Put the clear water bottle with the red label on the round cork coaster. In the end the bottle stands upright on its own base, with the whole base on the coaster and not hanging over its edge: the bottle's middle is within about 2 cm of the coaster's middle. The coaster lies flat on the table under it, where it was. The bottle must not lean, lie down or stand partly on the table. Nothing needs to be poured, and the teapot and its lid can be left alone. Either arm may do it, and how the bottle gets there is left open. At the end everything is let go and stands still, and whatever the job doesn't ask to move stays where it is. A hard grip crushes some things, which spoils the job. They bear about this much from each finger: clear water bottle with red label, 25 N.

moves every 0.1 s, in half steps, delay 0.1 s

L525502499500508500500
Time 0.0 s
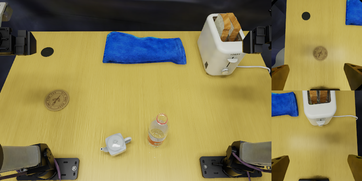C560 R593605344499590544600502498094 L416603343499588547600500502094

L551504497500518500500
L592510490500532500500
L618508482501540499500
L639506474504548498500
L647504467507550498500
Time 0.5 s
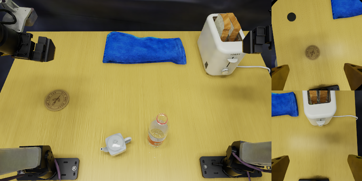C560 R593605344499590544600502498094 L432606341509589544598500481094

L649508462507552498500
L648510458505552497500
L643508451505550497500
L641508447507548495500
L640510440505548497500
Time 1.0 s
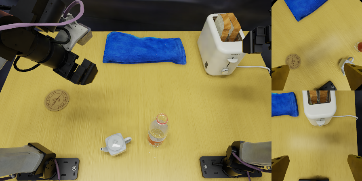C560 R593605344499590544600502498094 L465608330528589536580499441094

L639512437504548496500
L638514430504548496500
L637514424504548496500
L625510423504544496500
L616508427502540494500
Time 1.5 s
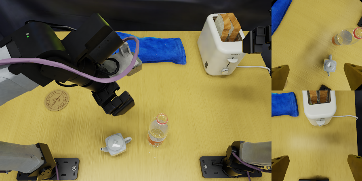C560 R593605344499590544600502498094 L493612312540589522550499414094

L594498442504530493500
L579488453505524488500
L556482470505516488500
L541482481504510490500
L528482493504504493500
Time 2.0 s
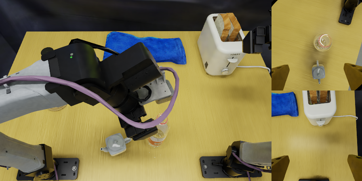C560 R593605344499590544600502498094 L508615300543589513531499405094

L520484499504502493500
L516486503504500493500
L513486504502500494500
L513488504502500494500
L511488502502500494500
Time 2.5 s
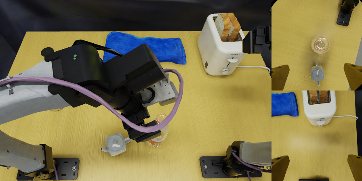C560 R593605344499590544600502498094 L510615299544589513529499404094

L510490504
L507492501
L504494501
hold
hold
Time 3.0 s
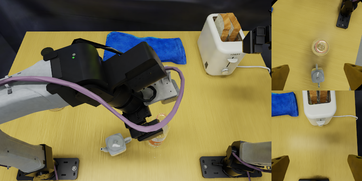C560 R593605344499590544600502498094 L511613299547587514529499404094

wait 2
L511510497
L524522494
L538540494500500500477
L545556497499498501477
L541566502499498501470
L539564505499496501481
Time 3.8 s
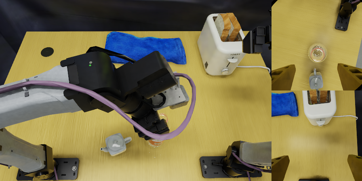C560 R593605344499590544600502498094 L517618298547587513528499404068

L530552505500498500481
L524540506501498499490
L514530505501498499495
L507524504
L501520501
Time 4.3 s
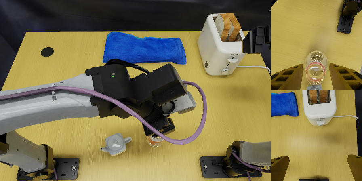C560 R593605344499590544600502498094 L522626299547587514529500404044

L497518500
L496518499
L493518499
L493518499
L493516499
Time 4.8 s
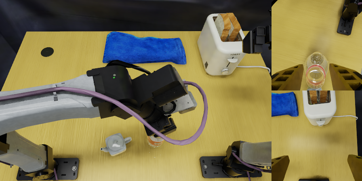C560 R593605344499590544600502498094 L523626299548587514529500404044

L496510499
L497504500
hold
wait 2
L500500500500500500495
L500500500500500500495
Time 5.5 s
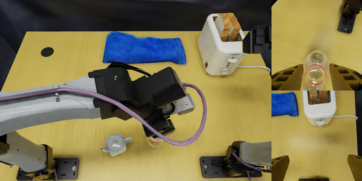C560 R593605344499590544600502498094 L522628299546587514529500404043

L500500500500500500494
L500500500500500500494
L500500500500500500494
L500500500500500500494
L500500500500500500494
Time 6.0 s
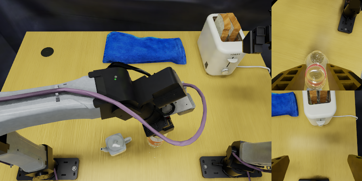C560 R593605344499590544600502498094 L522628299546587514529500404033

L500500500500500500494
L500500500500500500494
L500500500499500501494
L499502499499500501494
L499502499499500501495
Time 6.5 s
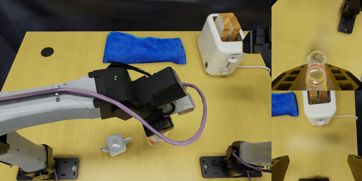C560 R593605344499590544600502498094 L523628299547587514530500404028

L499500499499500501495
L499500499499500501507
hold
L496484504499488501500
L492468512499476501500
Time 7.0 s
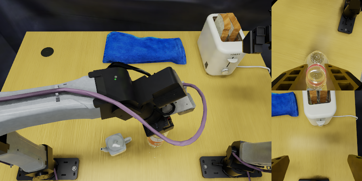C560 R593605344499590544600502498094 L523628299547587514530500405027

L467452540500460500500
L443438564501446499500
L407442586503440497500
L380444602504438498500
L358448599505444497500
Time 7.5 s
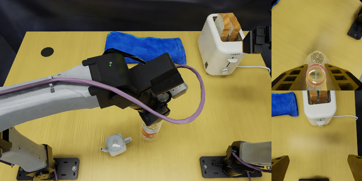C560 R593605344499590544600502498094 L516623308539589524554499416027

L352462588505452497500
L347478575503458500500
L351486568501462501500
L352488558501468501500
L354492549501472501500
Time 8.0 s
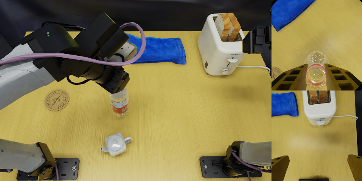C560 R593605344499590544600502498094 L486617328529588538581499441027

L353494538501474501500
L356494532503476500500
L357496525503476500500
L357498520503476500500
L359500511503474500500
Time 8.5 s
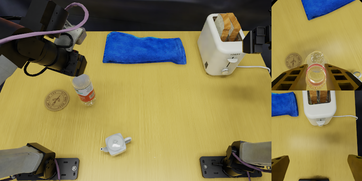C560 R593605344499590544600502498094 L454616339517588545594499467027

L360504504503472500500
L374508495503468500500
L387512488504466501500
L427514486504468501500
L454512488507470501500
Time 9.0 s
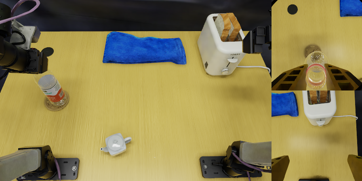C560 R593605344499590544600502498094 L425620340502589546600499497027

L477504498510478501500
L485498502511480502500
L490492505511488502500
L493490505511492502500
L493488505510496501500
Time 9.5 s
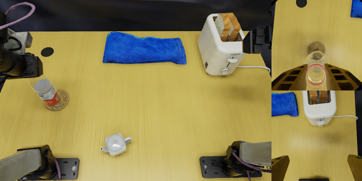C560 R593605344499590544600502498094 L421623338497589545600499509027

L495488503509496502500
L496488504509498502500
L497488503509500502500
L497488503509500502500
L499492501506500502500
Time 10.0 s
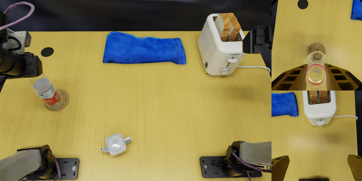C560 R593605344499590544600502498094 L421622339496588547599499510027

hold
hold
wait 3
L498502511
L495504520
L494512527
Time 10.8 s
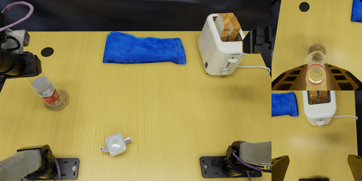C560 R593605344499590544600502498094 L421622339495587549599500511027

L493516529
L497514521
L496514513
L499512507
L498510506
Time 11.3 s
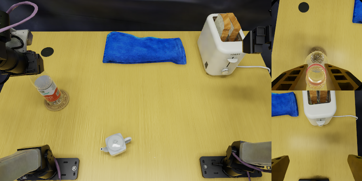C560 R593605344499590544600502498094 L420625343495587548599500511027

L499506504
hold
hold
hold
hold
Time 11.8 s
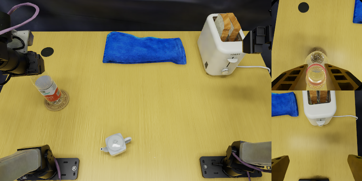C560 R593605344499590544600502498094 L420626343495587549599500511027

L499506499
L497512500
L499512499500500500523
L500506500500500500523
L500504497499500499513
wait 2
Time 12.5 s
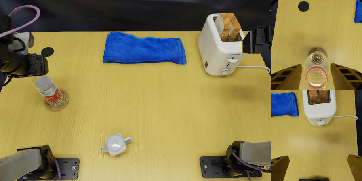C560 R593605344499590544600502498094 L420627343495587548599500511049

hold
L503478484500502500540
L505458470500502500540
L509434439500502500525
L512416414501500499506
L514428397
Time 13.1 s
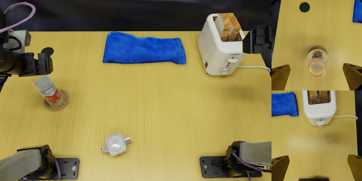C560 R593605344499590544600502498094 L420621340495586550599500511092

L515450390493500499500
L512478409489500498500
L509494430489500498500
L506500457489500498500
L504500474491500498500
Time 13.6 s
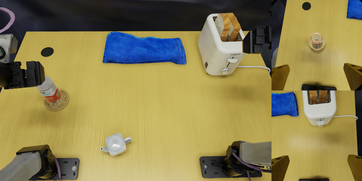C560 R593605344499590544600502498094 L422612324494585552599500511094

L504498487494500498500
L502496491
L502496494
L502496494
L502496494
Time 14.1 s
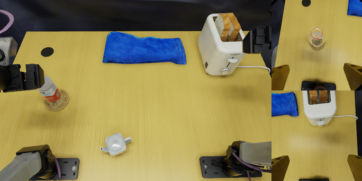C560 R593605344499590544600502498094 L422612323495586550599500511094

L501498496
hold
hold
hold
hold
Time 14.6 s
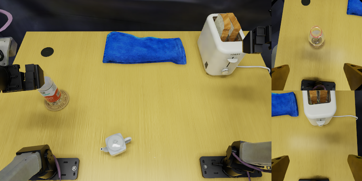C560 R593605344499590544600502498094 L422612322495587549599499511094

hold
hold
hold
hold
hold
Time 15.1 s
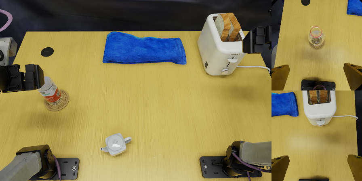C560 R593605344499590544600502498094 L422612322495587549599499511094

hold
hold
hold
hold
hold
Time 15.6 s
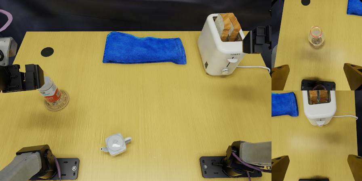C560 R593605344499590544600502498094 L422612322495587549599499511094

done
